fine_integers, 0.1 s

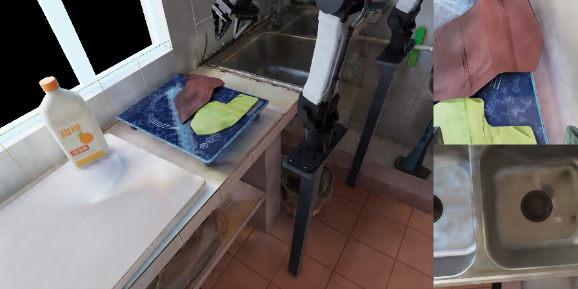R 271 -358 315, 47 1 -88, 0 -100 -1, 98. L 319 265 234, 40 19 -89, -14 -95 -27, 67. Camera -201 847 542, 54 -50 -68, -75 -66 -12
27113,-35797,31453,-30372,89,-7504,9820,31912,26543,23376,-28283,2876,-5736,6709

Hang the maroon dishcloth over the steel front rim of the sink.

27113,-35797,31453,-30372,89,-7504,9820,36929,23188,18995,-25747,2133,-5827,4993
